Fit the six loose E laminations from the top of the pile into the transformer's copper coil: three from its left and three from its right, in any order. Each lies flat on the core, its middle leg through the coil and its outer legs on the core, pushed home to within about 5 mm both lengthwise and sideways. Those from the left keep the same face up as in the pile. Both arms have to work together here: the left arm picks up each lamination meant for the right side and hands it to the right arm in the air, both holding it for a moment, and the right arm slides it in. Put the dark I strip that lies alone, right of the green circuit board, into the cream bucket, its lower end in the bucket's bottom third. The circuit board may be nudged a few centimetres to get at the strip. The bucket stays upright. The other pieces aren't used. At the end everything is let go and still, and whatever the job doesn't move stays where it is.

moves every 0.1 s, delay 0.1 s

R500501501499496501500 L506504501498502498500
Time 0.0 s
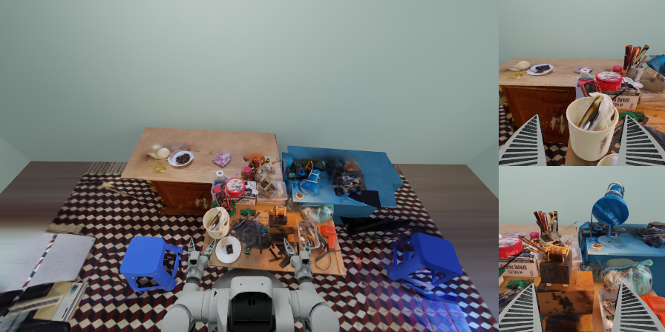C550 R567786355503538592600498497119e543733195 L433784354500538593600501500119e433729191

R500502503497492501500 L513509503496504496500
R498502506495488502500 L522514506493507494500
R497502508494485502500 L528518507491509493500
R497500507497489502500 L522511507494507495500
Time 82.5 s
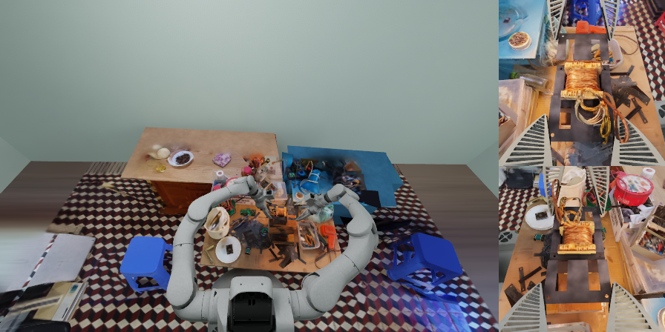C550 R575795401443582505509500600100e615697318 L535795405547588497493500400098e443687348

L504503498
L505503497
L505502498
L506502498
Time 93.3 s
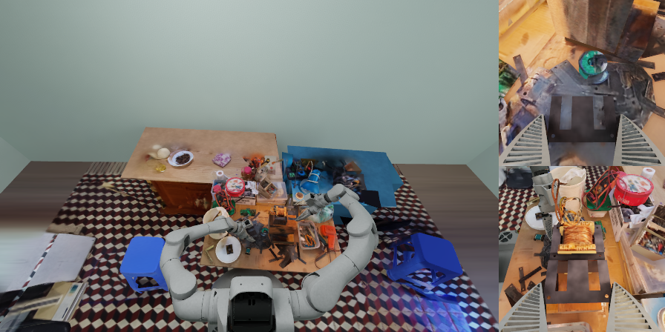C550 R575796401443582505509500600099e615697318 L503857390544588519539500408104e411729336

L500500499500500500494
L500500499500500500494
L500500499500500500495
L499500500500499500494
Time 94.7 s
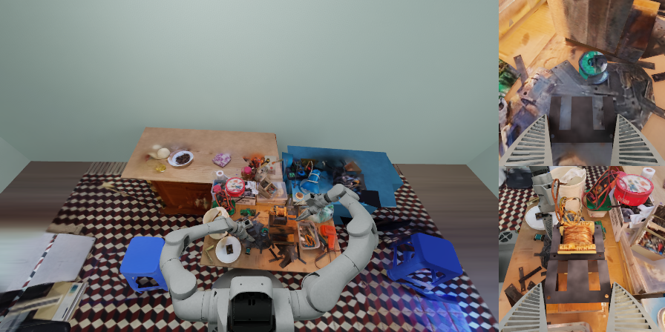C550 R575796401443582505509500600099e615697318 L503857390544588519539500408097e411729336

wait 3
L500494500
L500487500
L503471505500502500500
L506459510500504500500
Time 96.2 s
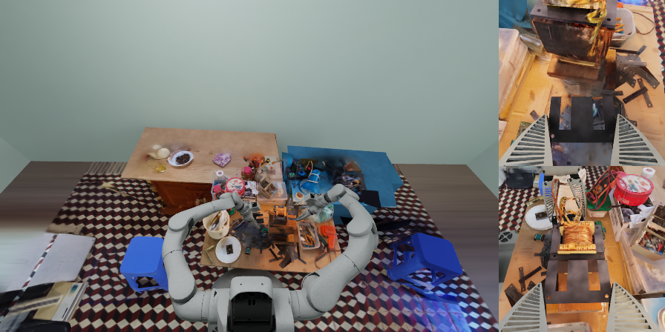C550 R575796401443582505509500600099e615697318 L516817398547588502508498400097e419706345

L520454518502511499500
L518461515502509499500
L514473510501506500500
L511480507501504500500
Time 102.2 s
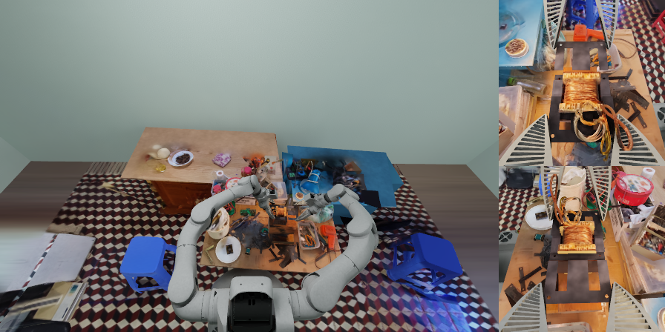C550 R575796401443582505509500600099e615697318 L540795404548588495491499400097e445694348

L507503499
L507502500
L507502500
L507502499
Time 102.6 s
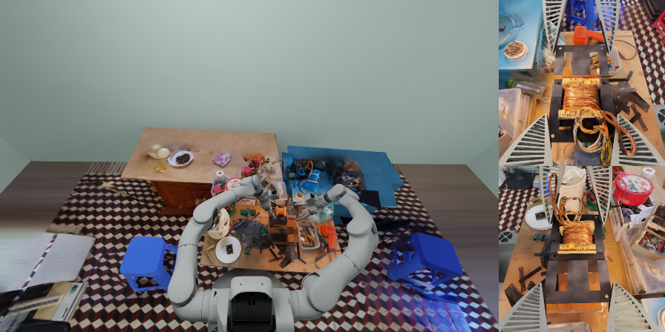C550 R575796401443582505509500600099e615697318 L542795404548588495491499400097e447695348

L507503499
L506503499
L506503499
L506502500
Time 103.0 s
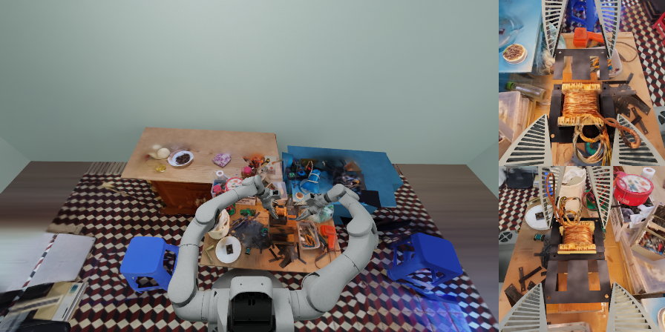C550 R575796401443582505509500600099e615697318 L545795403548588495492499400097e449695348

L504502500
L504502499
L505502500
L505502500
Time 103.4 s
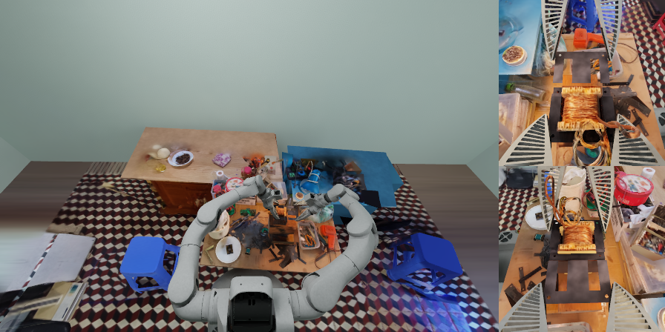C550 R575796401443582505509500600099e615697318 L547795403548588495492499400097e452695348

L505502500
L503502500
L501502500
L500503500
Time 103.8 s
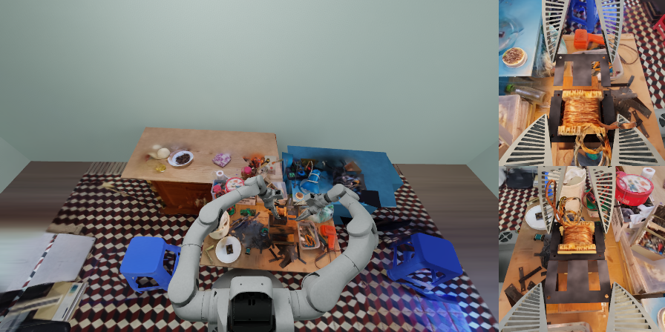C550 R575796401443582505509500600099e615697318 L548795404548588495492499400097e453695347

L501503500
hold
hold
hold
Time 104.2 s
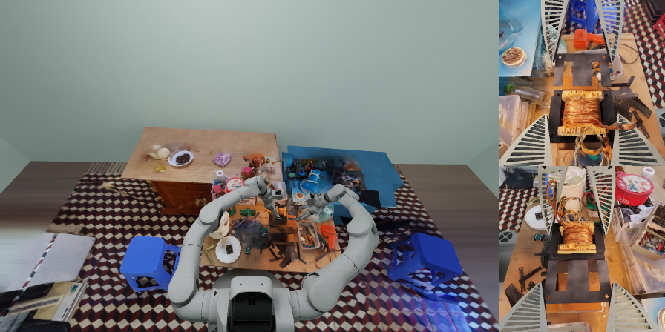C550 R575796401443582505509500600099e615697318 L548795404548588495492499400097e454695347

hold
L500500500500500500517
L500500500500500500517
L500500500500500500509
hold
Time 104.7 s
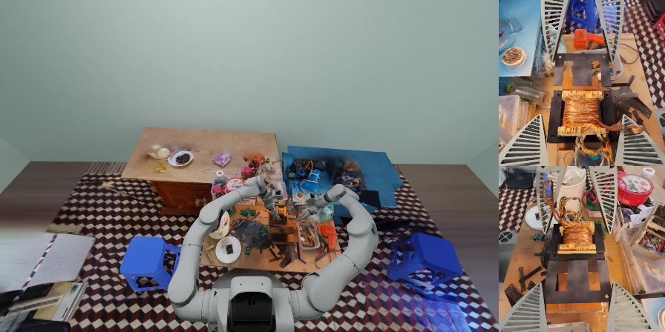C550 R575796401443582505509500600099e615697318 L548795404548588495492499400112e454695347

hold
hold
hold
L494497500
L487495501
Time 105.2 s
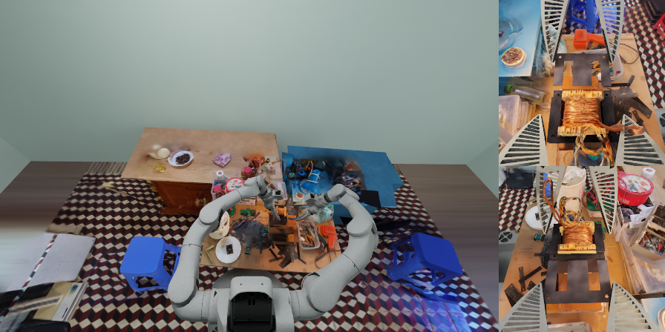C550 R575796401443582505509500600099e615697318 L548795404548588495492499400112e454695347

L475493503
L466492503
L473494505
L472499504
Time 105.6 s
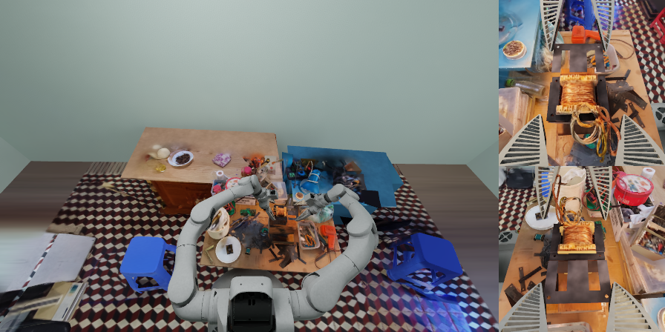C550 R575796401443582505509500600099e615697318 L540794403548588494490499400112e444694348

L467502501
L463503502
L465507503501495499500
L467512503501492499500e459512493
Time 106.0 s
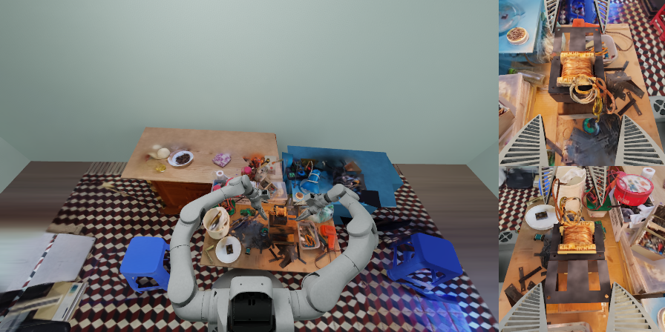C550 R575796401443582505509500600099e615697318 L527794403548588496492500400112e432695348

L474519503500487499500
L483524504501483499500
L490526502500482499500
L491527501500482499500
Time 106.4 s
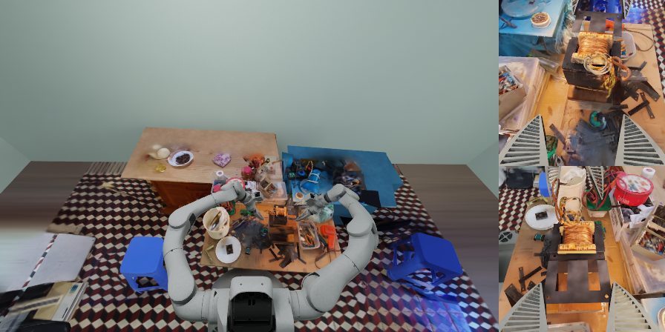C550 R575796401443582505509500600099e615697318 L520799406550586506508502400112e420700345

L492528501500481499500
L492530500500481499500
L493531498500482499500
L493531497499482499500
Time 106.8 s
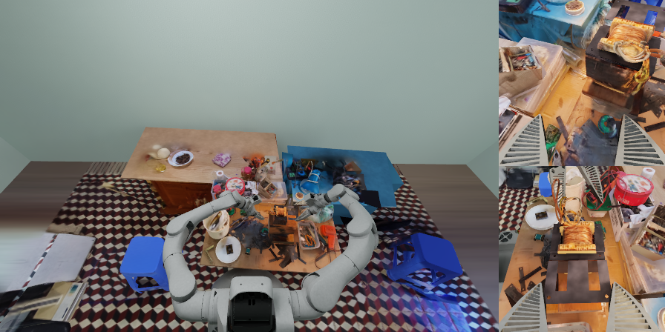C550 R575796401443582505509500600099e615697318 L518809410548584525539505408112e414714341

L494531497499482498500
L496532496500483498500
L497532495500483499500
L498530495499482498500
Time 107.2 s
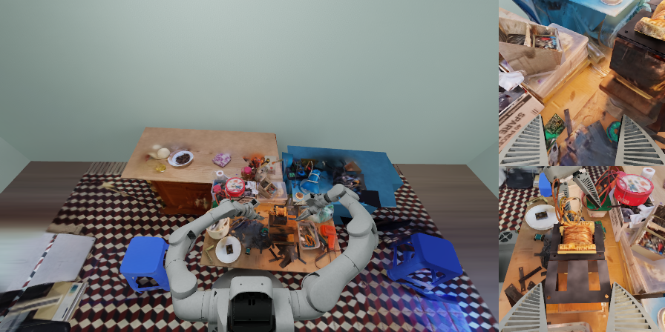C550 R575796401443582505509500600099e615697318 L515818413542582539562505422112e413730336

L499529495499482498500
L499529496500483498500e511531484
L500528498500483497500e512529485
L498526501501482497500
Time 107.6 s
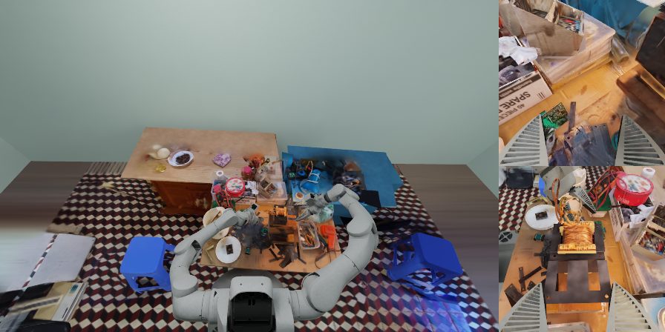C550 R575796401443582505509500600099e615697318 L514827414534580549579505438112e416744330

L500526500500482498500
L500526499500482498500
L501515500500489498500
L501514499500491498500
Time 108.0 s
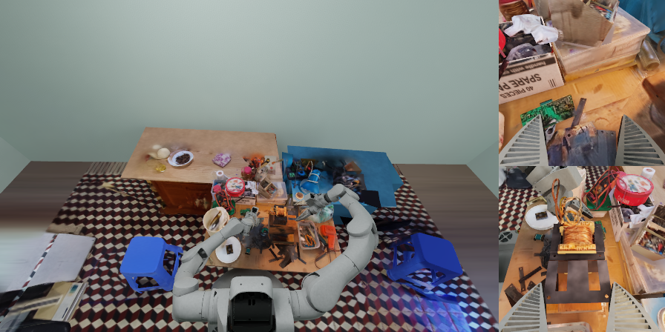C550 R575796401443582505509500600099e615697318 L512837415521578558593503462112e424755323

L497512504501490499500e516517487
L499513500500491499500e517517486
L502514495499493499500
L501510498500494499500
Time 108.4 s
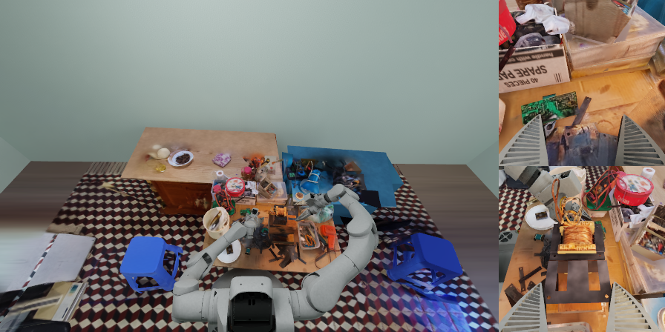C550 R575796401443582505509500600099e615697318 L512842417515578561597501475112e429760319

L499507501501494500500
L498506501501495500500
L499506500500496499500
L499506500500496500500e511509490
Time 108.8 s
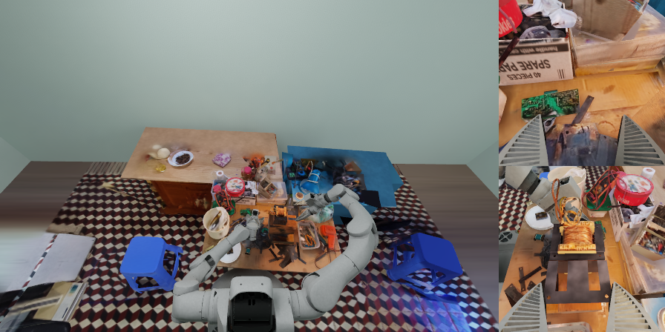C550 R575796401443582505509500600099e615697318 L512844417511577563598500482112e433763317

L498505501500496500500e514510488
L505508494
L503505496
hold
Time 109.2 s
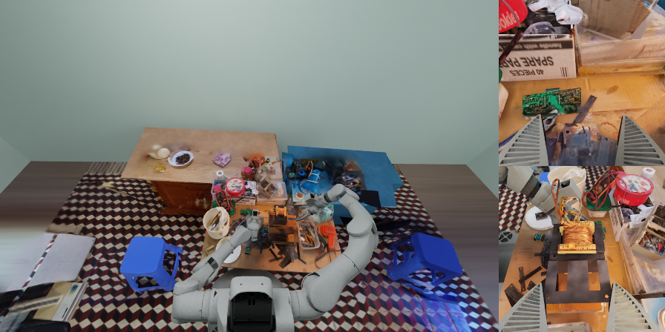C550 R575796401443582505509500600099e615697318 L511846418509577564599500487112e436765314

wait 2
R499499500
R499499500500500501500
R499499501500500502500
R497498501500500503500
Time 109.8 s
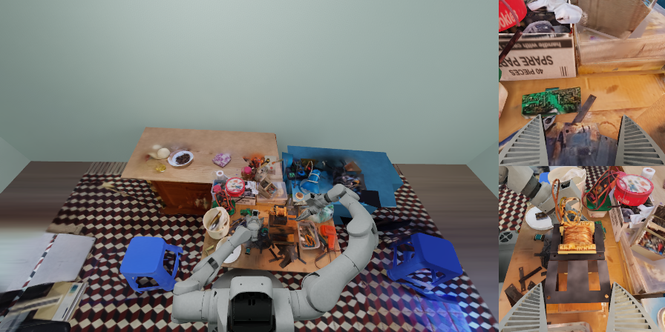C550 R575795401443582505509501600099e615697318 L511846417509577563599500486112e437765314

R496499500
R495500500
R495499501
R495499501
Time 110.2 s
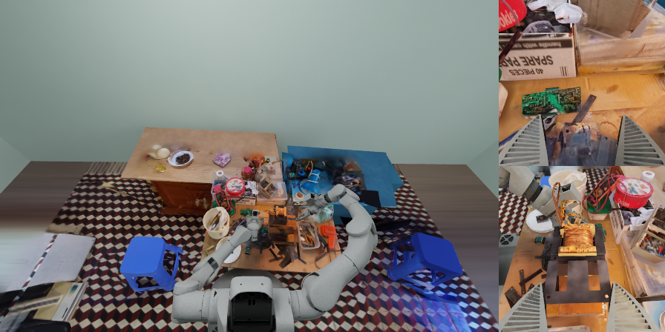C550 R574795401441581504509501600099e615698318 L511846417509577563599500486112e437765314

R495499502
R496499501
R496499501
R497499501
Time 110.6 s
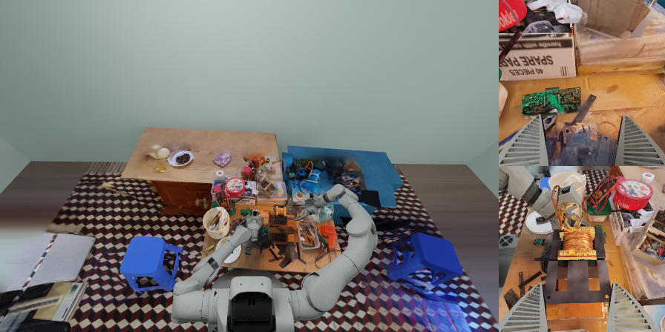C550 R573795402440580505509501600099e615698318 L511846417509577563599500486112e437765314

R497500500
R497501500
R498501500
R498501500
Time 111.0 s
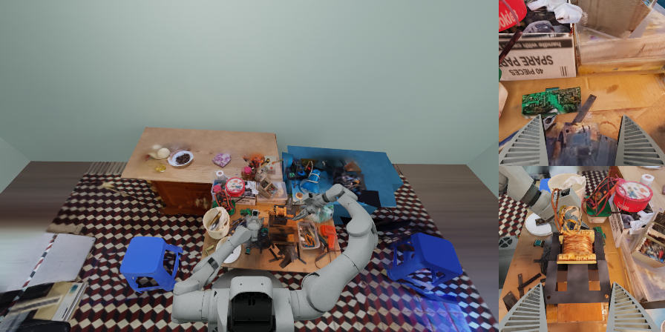C550 R571795402440580505509501600099e615697318 L511846417509577563599500486112e437765314

R497501500
R497501500
R498502500
R498502499
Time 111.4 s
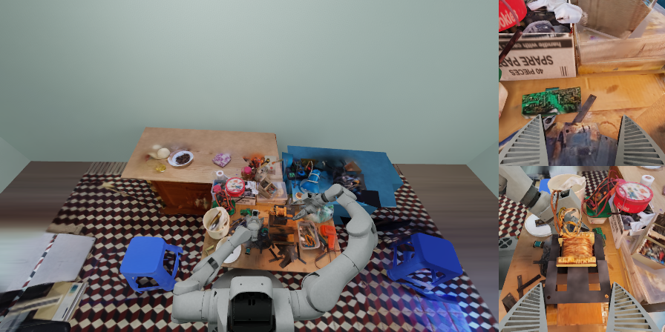C550 R570795402440580505509501600099e614697319 L511846417509577563599500486112e437765314

R498502499
R498501500
R497501500
R496500500
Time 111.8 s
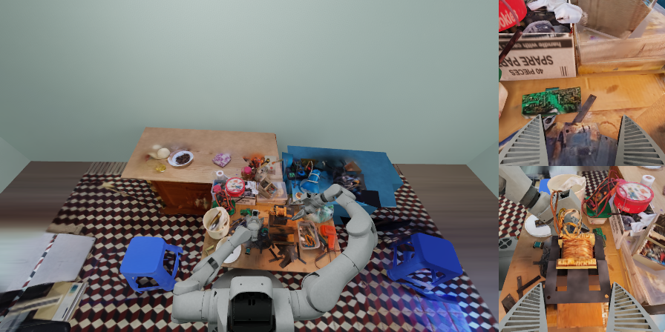C550 R568795402440580505509501600099e614696319 L511846417509577563599500486112e437765314

R497500500
R497501500
R496501500
R496501499
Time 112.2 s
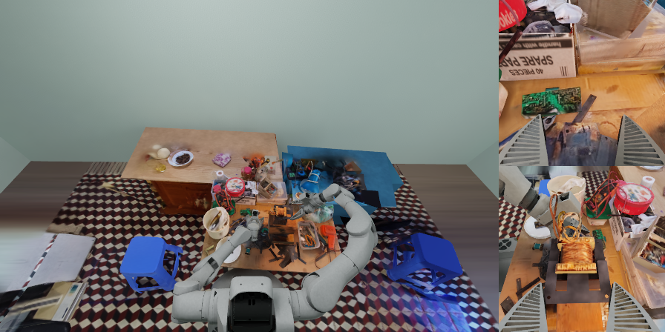C550 R566795402440580505509501600099e614696319 L511846417509577563599500486112e437765314

R496501499
R496501500
R496501500
R496501500
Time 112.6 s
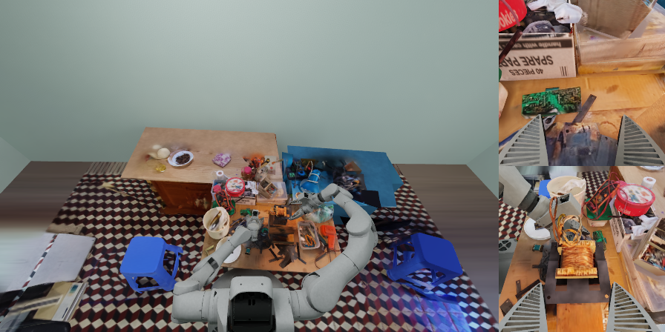C550 R564795402440580505509501600099e614695319 L511846417509577563599500486112e437765314

R496501500
R496501500
R496501500
R496501500
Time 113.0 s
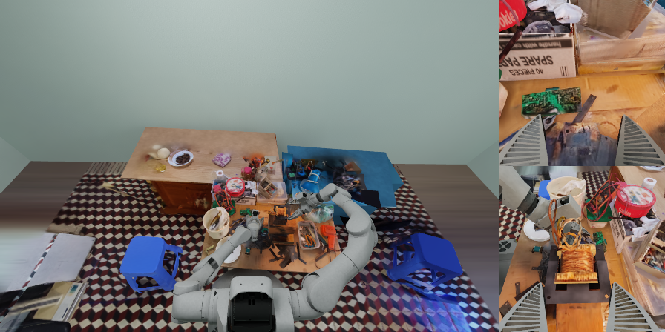C550 R563795403440580505509501600099e614695319 L511846417509577563599500486112e437765314

R496501500
R496501500
R495501500
R495501500
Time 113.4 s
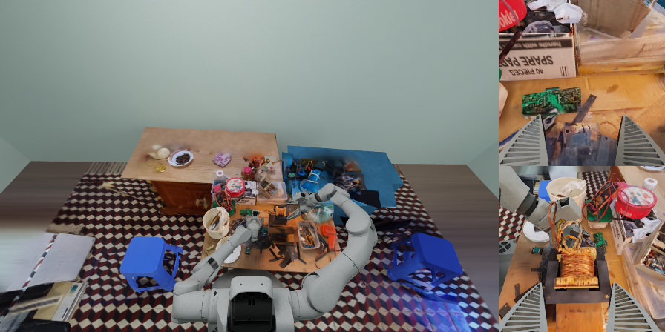C550 R560795403440580505509501600099e613694320 L511846417509577563599500486112e437765314

R496501500
R496501500
R496500500
R496500500
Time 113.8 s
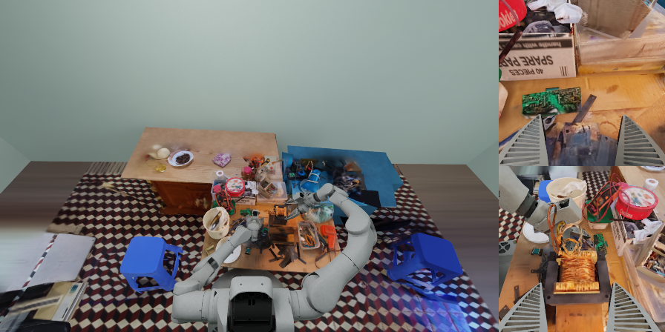C550 R559795403440580505509501600099e613694320 L511846417509577563599500486112e437765314

R496501500
R497501500
hold
hold
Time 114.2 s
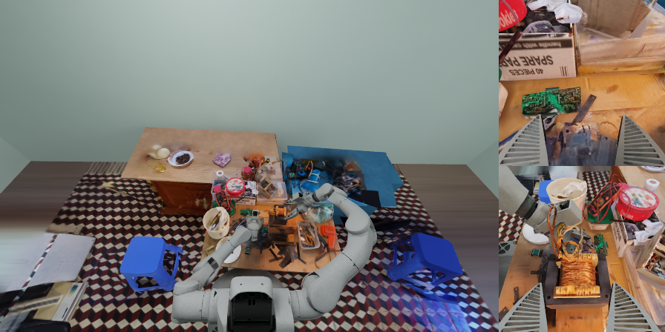C550 R557795403440580505509501600099e613693320 L511846417509577563599500486112e437765314

hold
hold
R499500500499500500521 L500502500500499500460
R499500500499500500521 L500503501500499500460
R507497498500500500512 L502506503500500500460
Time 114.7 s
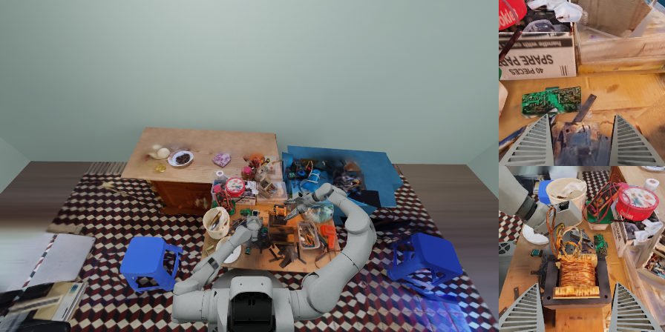C550 R557795403441580504509501600113e613693320 L511847417508577563599500487081e437765314

R513494498 L503508505501500500460
R524492493 L503506507501500500463e510503497
R532493487500499498500 L503505506500500500486e510503496
R527494489 L506508498
